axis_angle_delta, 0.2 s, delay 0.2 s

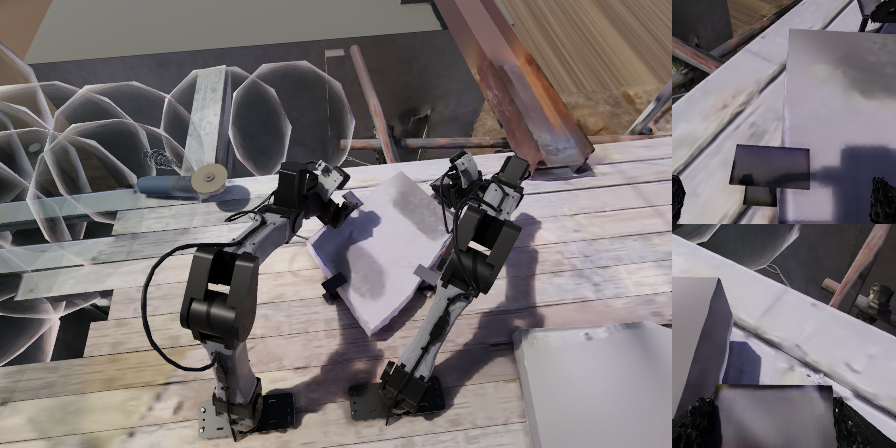R 497 -368 90, 72 48 -50, 55 -84 -1, 56. L 453 -94 138, 49 -71 -51, -83 -56 0, 86. Camera -111 -38 932, 52 -4 -85, -10 -99 -2

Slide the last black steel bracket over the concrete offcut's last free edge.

right position: -0.6 0.8 0.0; rotation: -0.78 -0.61 -0.12 0.7; gripper: 1.5
left position: 0.0 0.0 0.0; rotation: 0.60 0.68 0.42 0.1; gripper: 8.6
